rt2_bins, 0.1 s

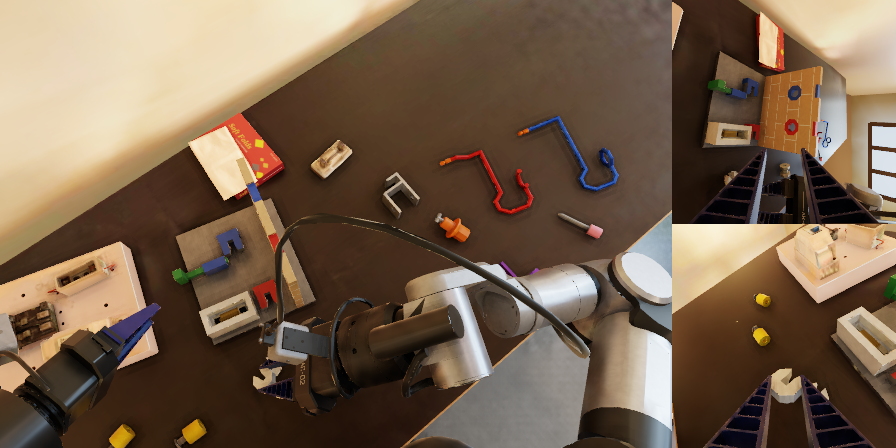R 266 56 91, 17 83 -53, 90 -35 -26, 30. L 375 149 215, 54 -66 -52, 12 -55 82, 37. Camera 191 -20 810, 32 -14 -94, -39 -92 0

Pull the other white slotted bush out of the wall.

0 138 140 122 127 111 135 255 128 128 128 128 128 128 163
